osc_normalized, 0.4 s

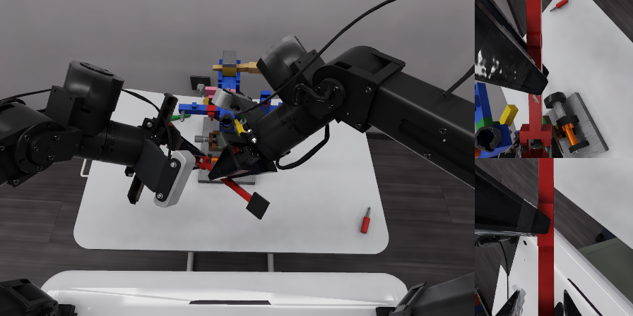R 206 13 272, -22 68 -69, 33 -62 -71, 27. L 238 56 259, 15 -78 -61, -65 39 -65, 21. Camera 0 -1 700, 48 -2 -88, 1 -100 3

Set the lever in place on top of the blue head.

[0.000, 0.008, -0.012, 0.000, 0.000, 0.000, 0.38, 0.000, 0.000, 0.000, 0.000, 0.000, 0.000, 1.00]
